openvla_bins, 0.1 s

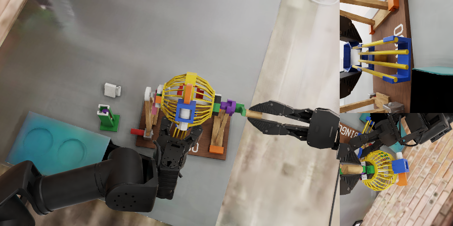R 195 3 817, -90 -20 39, 14 -97 -18, 17. L 41 19 985, 27 -53 80, -95 -30 11, 54. Camera 1013, 0 -33 -94

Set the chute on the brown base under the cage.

128 128 128 128 128 128 27 128 128 128 128 132 139 30
